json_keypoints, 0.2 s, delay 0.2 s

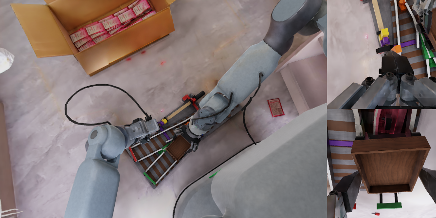R 194 90 76, -11 49 -87, -97 -22 0, 72. L 308 143 173, 3 -50 -86, -98 17 -13, 0. Camera 151 199 1089, 21 -14 -97, -55 -84 0
{"right": {"points": [206.8, 31.7, 179.8, 238.4, 100.7, 76.0, 148.6, 80.1, 75.9]}, "left": {"points": [304.5, 202.8, 276.3, 298.7, 144.3, 171.2, 318.2, 141.0, 173.9]}}

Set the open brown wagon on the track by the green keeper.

{"right": {"points": [216.0, -7.9, 179.0, 227.8, 56.3, 75.1, 177.7, 44.7, 74.9]}, "left": {"points": [304.3, 202.7, 276.1, 298.4, 144.3, 171.0, 318.0, 141.0, 173.7]}}
